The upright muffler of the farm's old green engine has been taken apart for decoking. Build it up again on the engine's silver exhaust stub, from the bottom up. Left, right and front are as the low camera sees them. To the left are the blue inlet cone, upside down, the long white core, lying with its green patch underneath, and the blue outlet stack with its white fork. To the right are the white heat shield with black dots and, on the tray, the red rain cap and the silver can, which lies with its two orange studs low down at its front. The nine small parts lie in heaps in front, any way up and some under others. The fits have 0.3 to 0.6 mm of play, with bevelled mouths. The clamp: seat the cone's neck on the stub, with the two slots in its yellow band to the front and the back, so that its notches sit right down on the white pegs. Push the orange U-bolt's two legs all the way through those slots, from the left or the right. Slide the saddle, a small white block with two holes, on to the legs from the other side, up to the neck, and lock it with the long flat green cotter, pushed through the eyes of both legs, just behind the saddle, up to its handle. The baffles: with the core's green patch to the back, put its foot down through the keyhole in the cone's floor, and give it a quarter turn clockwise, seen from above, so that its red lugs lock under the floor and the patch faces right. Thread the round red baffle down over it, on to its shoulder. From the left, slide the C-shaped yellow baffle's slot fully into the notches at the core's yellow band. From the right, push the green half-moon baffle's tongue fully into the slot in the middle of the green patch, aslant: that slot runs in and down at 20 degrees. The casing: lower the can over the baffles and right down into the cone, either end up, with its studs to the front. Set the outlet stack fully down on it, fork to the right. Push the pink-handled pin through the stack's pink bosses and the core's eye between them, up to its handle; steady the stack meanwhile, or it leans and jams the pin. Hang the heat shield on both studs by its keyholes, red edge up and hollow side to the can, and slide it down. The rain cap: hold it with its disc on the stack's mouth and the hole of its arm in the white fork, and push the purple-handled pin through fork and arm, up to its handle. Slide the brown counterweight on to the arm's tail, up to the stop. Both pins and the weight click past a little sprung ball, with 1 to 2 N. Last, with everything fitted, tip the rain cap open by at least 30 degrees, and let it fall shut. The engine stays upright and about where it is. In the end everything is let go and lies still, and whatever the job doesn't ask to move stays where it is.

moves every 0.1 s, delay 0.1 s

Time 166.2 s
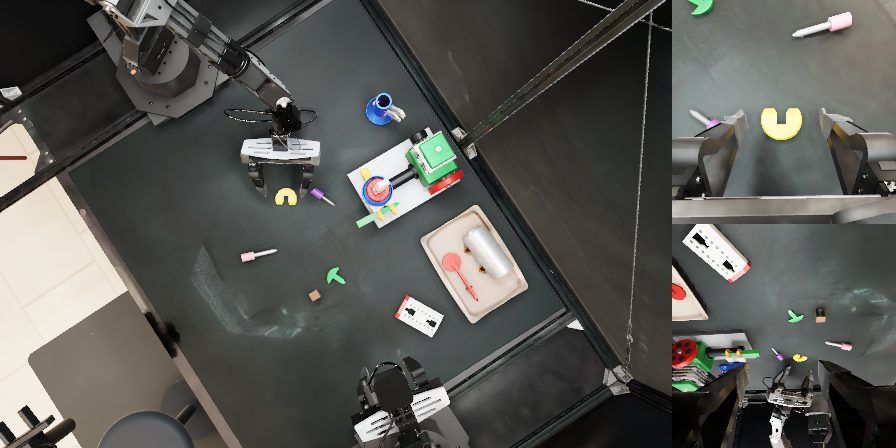C588 R519717200476580555409501459058 L475758272497576435400498502065

R499510500496501499500 L500497500
R499510500496501499500
R499509500497501499500
R499505500
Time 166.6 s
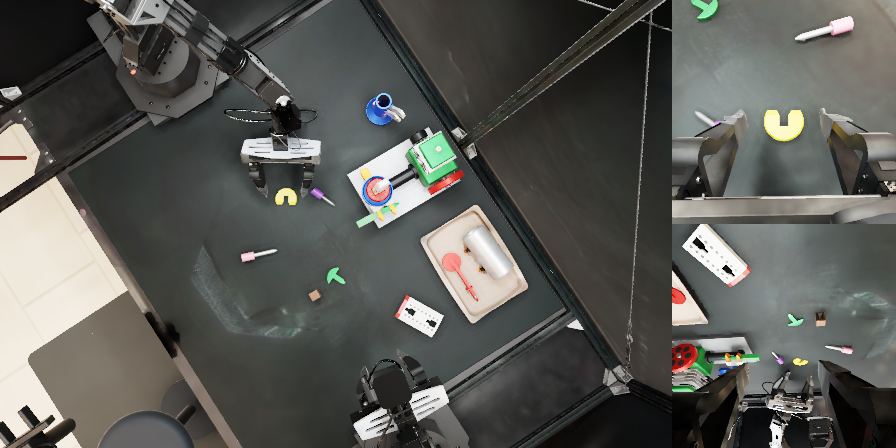C588 R519719200477581553409500460058 L476757272498576435400499502065

R499502500
hold
hold
hold
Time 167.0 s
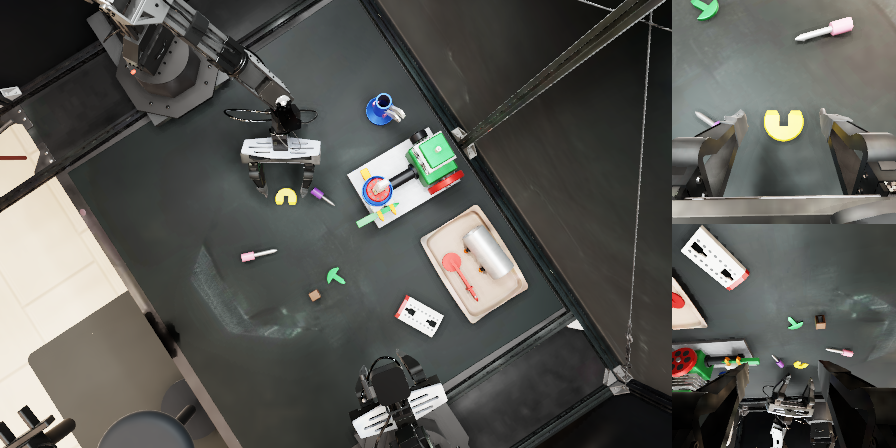C588 R519720200477582553408500460058 L476757272498575434400499502065

hold
L499508499
L499514497501501501500
L498513498
L498513497
